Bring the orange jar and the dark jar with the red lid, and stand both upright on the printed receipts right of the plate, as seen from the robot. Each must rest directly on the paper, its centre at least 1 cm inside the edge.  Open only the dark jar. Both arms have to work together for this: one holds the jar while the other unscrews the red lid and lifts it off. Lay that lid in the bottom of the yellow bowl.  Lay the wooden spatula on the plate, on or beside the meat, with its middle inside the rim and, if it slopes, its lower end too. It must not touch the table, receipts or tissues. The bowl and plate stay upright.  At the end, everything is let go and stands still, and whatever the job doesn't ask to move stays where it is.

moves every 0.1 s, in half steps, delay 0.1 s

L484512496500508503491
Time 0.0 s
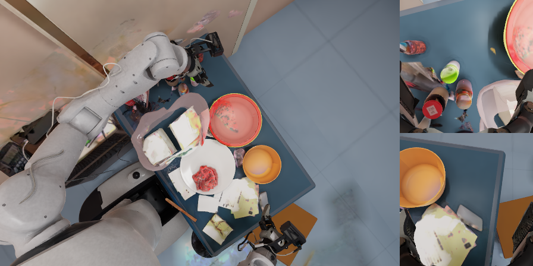C586 R569689187559558557569502427121e475685106 L504687321551584518535499406121e405658272

L469526489501518504491
L457534489502530507472
L456536488502540510476e454466525
L455536492502544513463e460456533
L449538492502548516475
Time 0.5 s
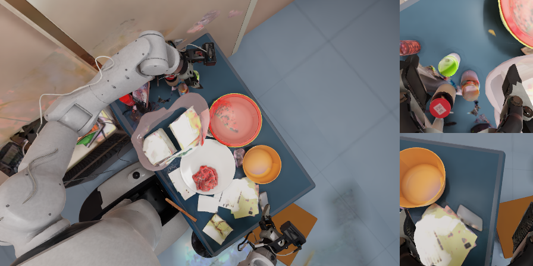C586 R569689187559558557569502427121e475685106 L496694318550586505509501400086e398655275

L453538491503552514472
L453538491503554514484
L450540488502548513491e489460523
L449540490502544513500e477426539
L453534494502528510500
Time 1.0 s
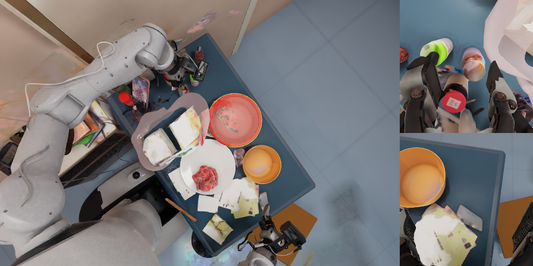C586 R569689187559558557569502427121e475685106 L486703314540591487465502406053e395647279

L459526499503512508500
L479514499501506504500
L493504499
hold
hold
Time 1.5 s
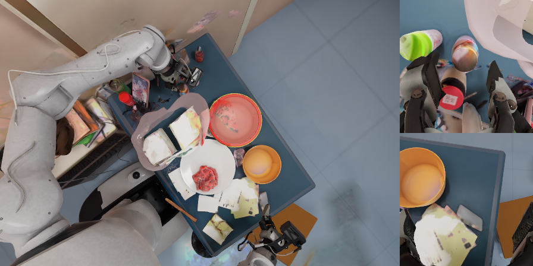C586 R569689187559558557569502427121e475685106 L479708313533593483452501412052e391637284

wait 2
L499516501
L499530501
L497540497
L499542496
L499538496
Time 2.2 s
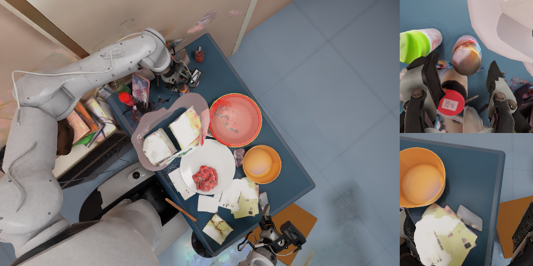C586 R569689187559558557569502427121e475685106 L479713313533593484452502412052e392638284

L499532496
L499518496499500501460e504494504
L499508496499500501460e501490504
L499500501501500501461
L500500503500500500462
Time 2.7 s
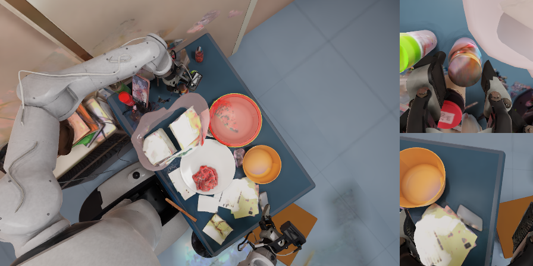C586 R569689187559558557569502427121e475685106 L478719313533593483452501412039e394638284

L499500501500500500462
hold
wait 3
R486512489503496500500 L500476508
R471524481506492497500 L499452516500498500490
R447548460511478494490 L500406520501492499490
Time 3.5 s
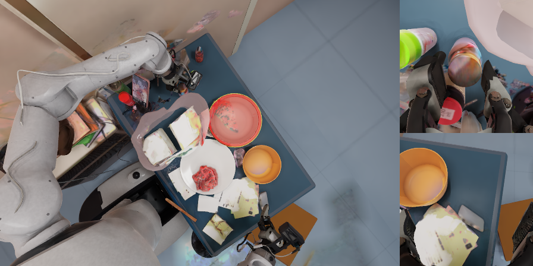C586 R567689186558555560570503429121e472684103 L478716313532593483452500412039e393637285

R428564447518466493490 L499376518501490499490
R427578432521460493483 L504362507503486500490
R430580435524456493488 L507362493503482500490
R437580436522456491486 L522374457503482500490
R440578442522454491491 L534384436503480500490
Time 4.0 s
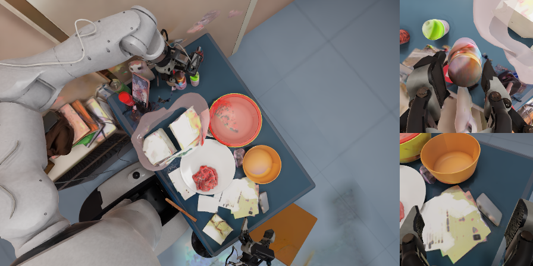C586 R552700177538535586590507457102e459675084 L478689315532594487463499407039e387625287

R441584446524454493494e570474448 L552414403501486499490
R445590447525454491500e607476453 L562436393501486499490e524484510
R448592458520456491500e618484475 L567462379501488499490e543494511
R454598461518460493500e623496502 L567476379503492500490
R473582471510474496500e596502515 L569490374500498500490
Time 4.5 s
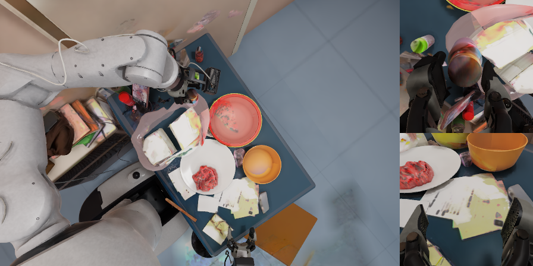C586 R536720166503508600600503497093e475670074 L491669289533594495484501401039e393621289

R493560482501486499500e564504520 L572494374500500497490
R503528494 L572502374e585502501
R503506500 L570506373500506497490e590494496
L569512377500508497490
L570516379499510496490
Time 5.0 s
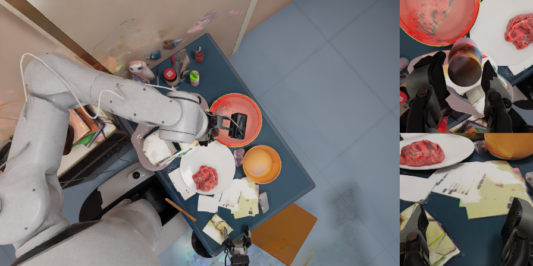C586 R534729163494506600600502506093e487670077 L507669261534594496486501401039e412623289

Re514492494 L570524379500508497490
Re517490494 L569528380500508497490e603494463
L569534380500506497490e601490456
L568540390
L568552390
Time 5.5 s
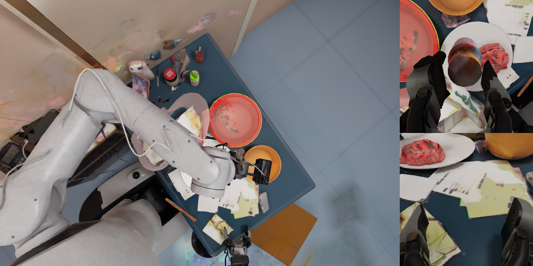C586 R534730163493506600600502507093e489669076 L527677228536593494481501402039e440626279

L566562394
L561580403
Re515492496 L559590410e562532416
Re517490494 L551602427e548538416
L547606440
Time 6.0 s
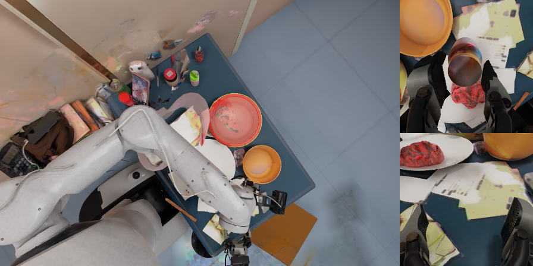C586 R534729163494505600600502506093e490669075 L542693205537593494480501402039e458632261

L537590456
L531568463
L519548480
L506538491
L500530500
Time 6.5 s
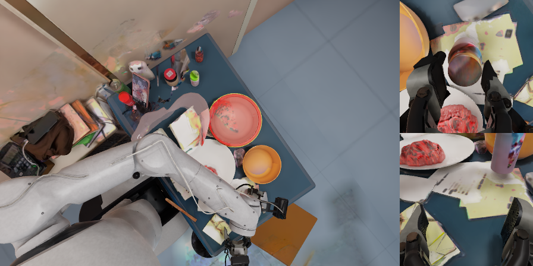C586 R534729163493506600600502506093e490668075 L551713194536593494480501402039e464640244

L500524497
Re511494497 L501512496
Re511494497 L501504496
hold
hold
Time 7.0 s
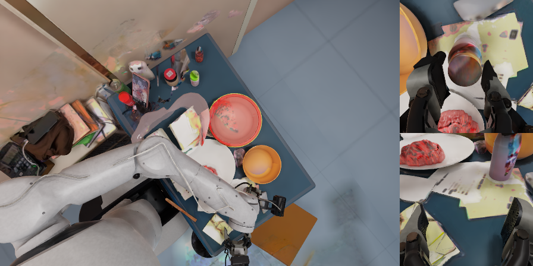C586 R534729163493506600600501507093e492667074 L552718195536593494481501402039e464642242

hold
hold
hold
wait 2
L499500499500502500514
L500500500500502500514
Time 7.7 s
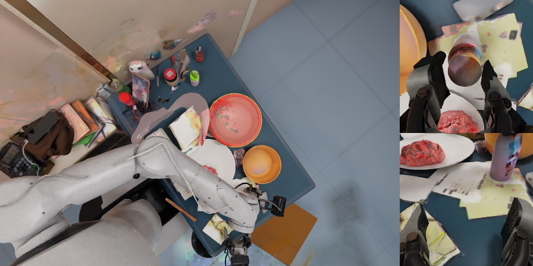C586 R534729163493506600600502506093e492667074 L552718195537593494480501402040e464642242

L500500500500500500511
hold
hold
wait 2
L492476503
L483452506
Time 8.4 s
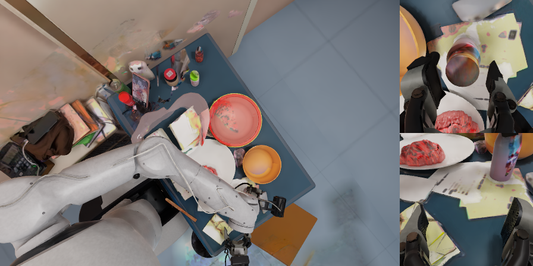C586 R534729163493506600600502506093e492667074 L551718194536593494480501402051e463642244

L452432523
L423424539500500500500
L412432568500498503500
L417440586
L428454609500496503500
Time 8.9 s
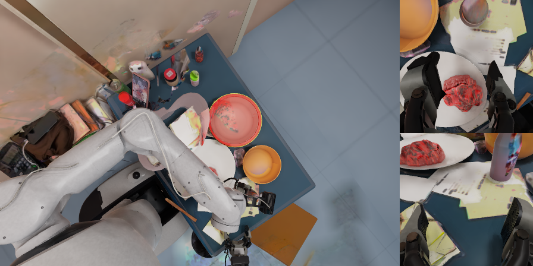C586 R534729163494506600600502506093e492667074 L537703202535593494480501402051e456637260

L437460617501494504500
L445468625501494504500
L447472627501494504500
L450476632503492506500
L454478631503494506500
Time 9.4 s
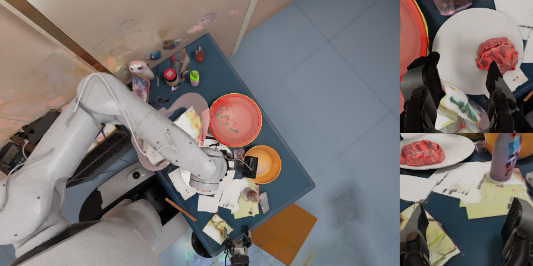C586 R534729163494506600600502506093e492667074 L520694231531595495484500401051e435630280

L455484632501494504500
L454486634500496506500
L450494635502496507506
L450498635503496506506
L443508631502500507506
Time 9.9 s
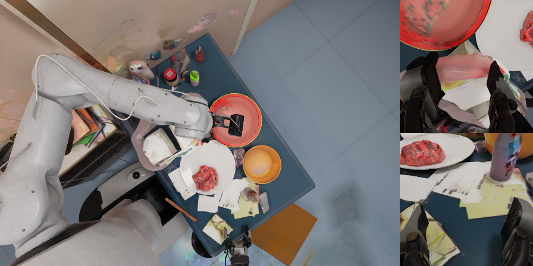C586 R534729163494506600600502506093e492667074 L506691267525597497486500401055e414623289

L440514628502500507500
L431524623503500506500
L424532616501502504500
L417538614502502507500
L414538612502500507500
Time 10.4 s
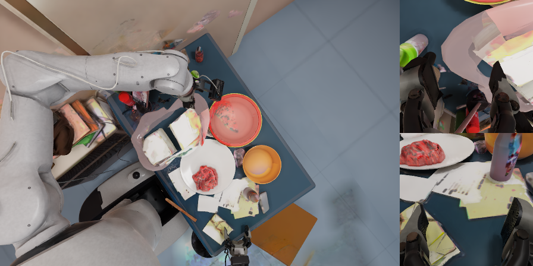C586 R534729163494506600600502506093e492667074 L490697298521598497481501402059e400620290

L414542606501500504500
L411544606501500504500
L418544593
L428542583501498504500
L453538555
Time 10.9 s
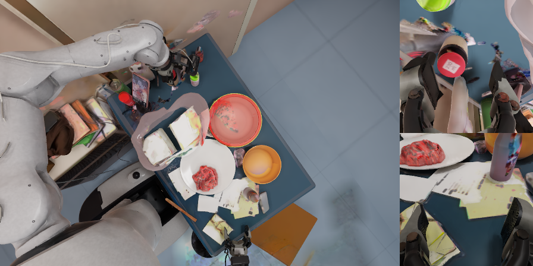C586 R534729163494506600600502506093e492667074 L470707323518598497479501402059e393620289

L474534530
L493518507
L494506503
hold
hold
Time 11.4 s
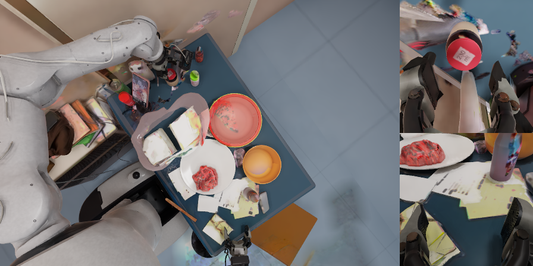C586 R534729163494506600600502506093e492667074 L464712329516599497480501402059e393622289

L499516501
L499532501
L499542499
L499542499
L499534499
L496528499
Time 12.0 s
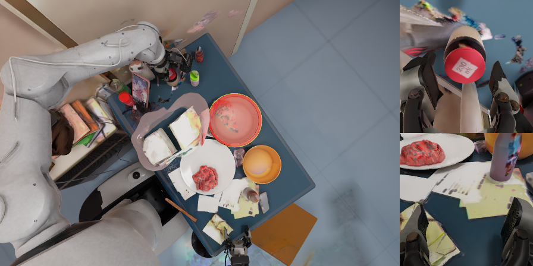C586 R534729163494506600600502506093e492667074 L465720329517599498480501402059e396625289

L497516500500500500460
L497506500500500500460
L499502501500500500460
L497502500500500500460
L497502500500500500460
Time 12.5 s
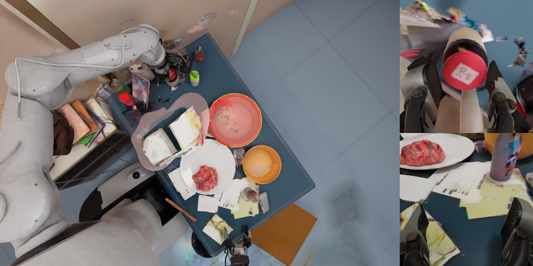C586 R534729163494506600600502506093e492667074 L465722329517598497480501402051e396626289

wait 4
L499476499
L500450497
L518406487
L532376473501502499490
L547372448501508496490
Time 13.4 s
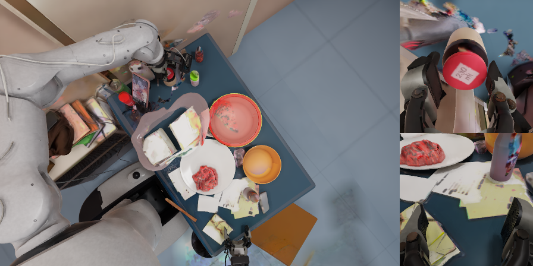C586 R534729163494506600600502506093e492667074 L464711326514599497479500402051e393622289

L556380434503512494490
L558394417501520496490
L561402411501522496490
L562414401501524496490
L565422393500528497490
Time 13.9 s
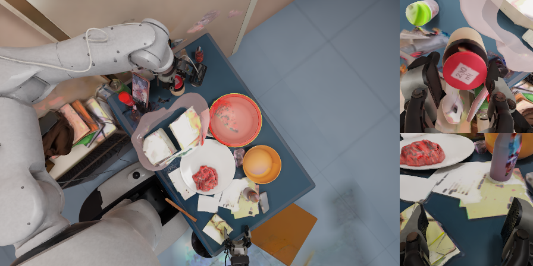C586 R534729163494506600600502506093e492667074 L477685306514599495466500406051e392615290

Re511494500 L562436384500532497490
Re513494498 L562446382501532496490
L559462376500534497490
L559472373500536497490
L557484372500538497490e581478497
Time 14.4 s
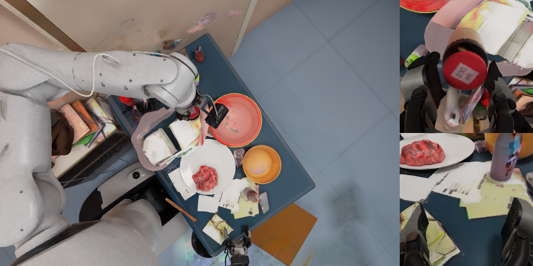C586 R534729163493506600600501507093e493666074 L491674276513599491442500419051e405613290

L556494370500538497490e589472492
L555506375501536499490
L557516375501538499490
L559526376500538500490
L556536379500536500490e605494454
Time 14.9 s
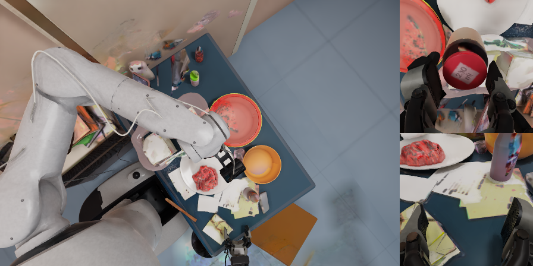C586 R534729163493506600600502506093e493666074 L505676243510599487418501443051e429612286

L555544380500534500490e602492446
L553548387501532499490
L555556389500530500490
L552564389500528500490
L551570390500524500490
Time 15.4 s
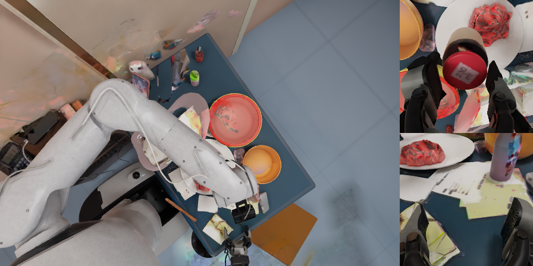C586 R534729163493506600600502506093e493666074 L518687215506599485405501467051e452614272

L548574393499522501490e569536403
L545580399499516501490
L544584406500512500490
R499502521 L533578429500506500490
R499504541 L522570449
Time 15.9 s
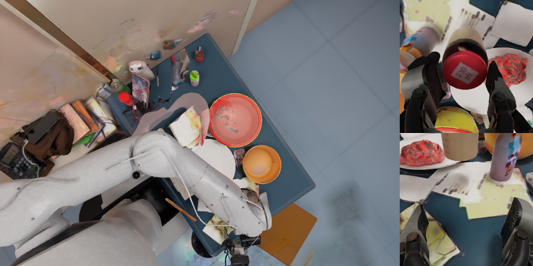C586 R534730163494507600600501506093e494666074 L531710187503599484401501485051e469626246

R495498565e505518524 L512552479
R494498575e505522530 L503536491
R491498572 L501526499
R494498567 L501522499
R495498554 L501510496
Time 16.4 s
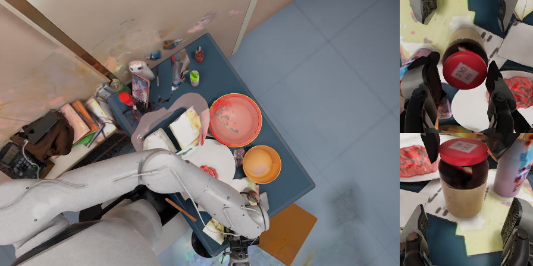C586 R534731178493507600600501506093e494671080 L533722183503599484401501485051e470633236

R496496541
R498498523503500500460
R497498509503500500460
R497502503500500500460
R499502501500500500460
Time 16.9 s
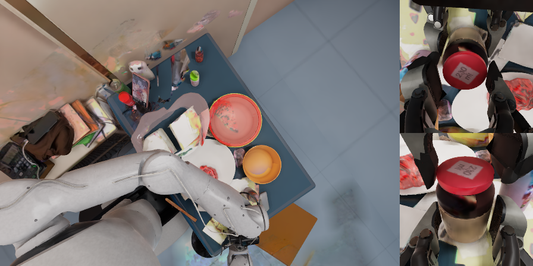C586 R533731184493505600600501507060e494673084 L533722183503599484401501485051e470633235

R501500501500502500460
R501500501500502500460
R501500501500500500460
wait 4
L499500499500488500490
L500500500500474500490
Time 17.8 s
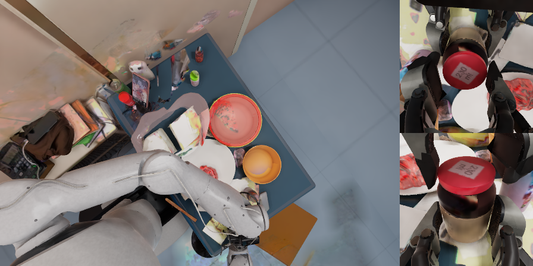C586 R533731185493505600600501507059e494673084 L534722183504599484401501483051e470633235

L500500500497456500490
L500500500497442500490
L497500500499438501490
L497500500500440500490
L497500500500440500490e485530507
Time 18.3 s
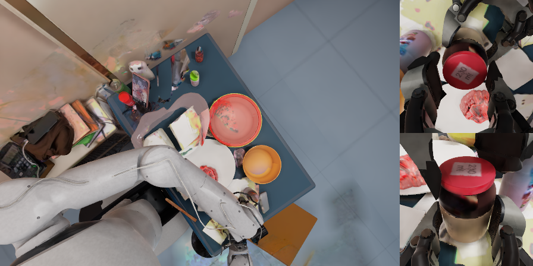C586 R533731185493506600600501507059e494673084 L534722183511599488420502440051e468637238

L494500500499440501490e483532503
L496500499496438501490
L494500500499440501490
L494500500499440501490
L494500500499440501490
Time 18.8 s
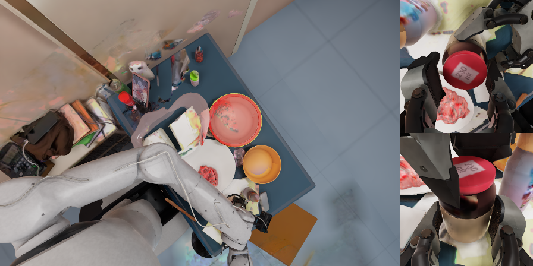C586 R533731185493506600600501507059e494673084 L534722184517598496468501405051e465643238

L494500497500448503490
L494502497500456503490
L494498497499470501490
L494494497499484501490
L494474497500494503490
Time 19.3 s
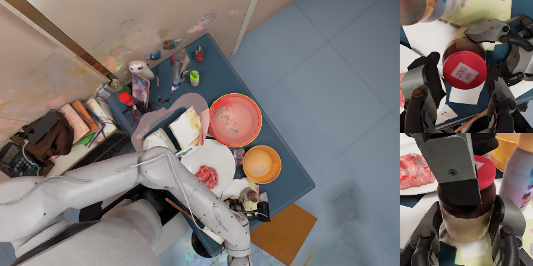C586 R533731185493506600600501507059e494673084 L534721184518598503508501400051e464645235

L494458497
L501454501
L504458510
L503478514
L503494511
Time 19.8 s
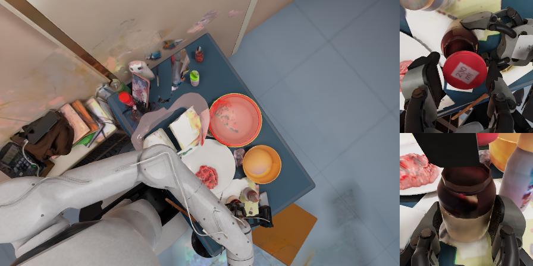C586 R533731185493506600600501507059e494673084 L533713182516599502508501400051e466642237

L500502511
L502502510
L502500510
L500500511
L500500508
L501500504
hold
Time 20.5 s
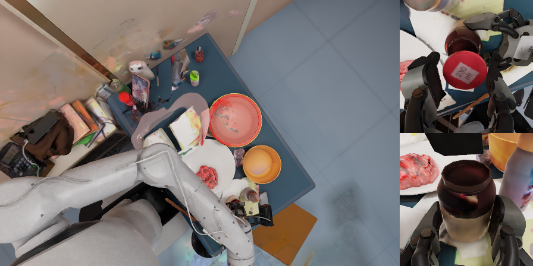C586 R533731185493506600600501507059e494673084 L533712183516599502509501400051e466641237

hold
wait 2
R500500500500500500526 L506482511500500497490
R500500500500500500526 L512464522
R500500500500500500522 L535454556501498484490
R500500500500500500506 L551456583502496475490
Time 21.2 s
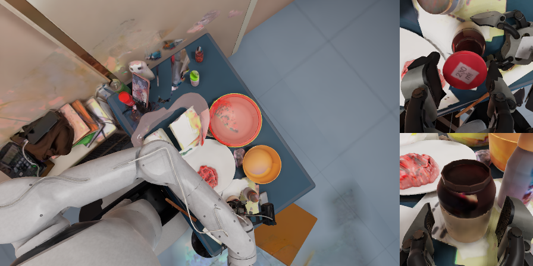C586 R533731185493506600600501507081e494673084 L535707187519598503509501400051e465640241

R501496479 L558488604504494467490
R504494459 L563516608505494463490
R505494438500502500507 L553544607504494465490
R505492429499502499507 L551554602502494466490
R503496439497500500506 L541556590501494476490
